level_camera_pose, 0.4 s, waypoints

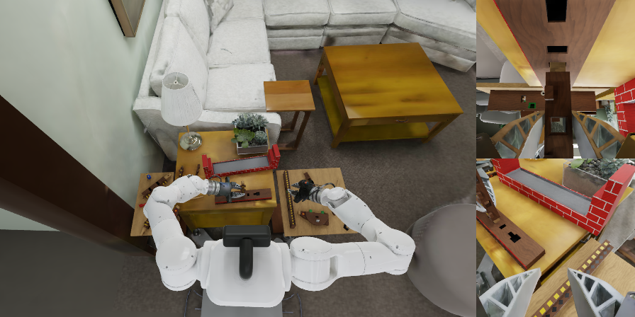R 273 1238 518, -54 68 49, 67 1 74, 35. L 11 1309 535, 87 48 7, -9 1 100, 24. Camera 1389, -1 87 50, 100 1 0
R568810379446568549567501574035 L503827384587548507491501600024

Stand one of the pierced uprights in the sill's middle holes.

R568810379446568549568501574035 L503830383587548507491501600000
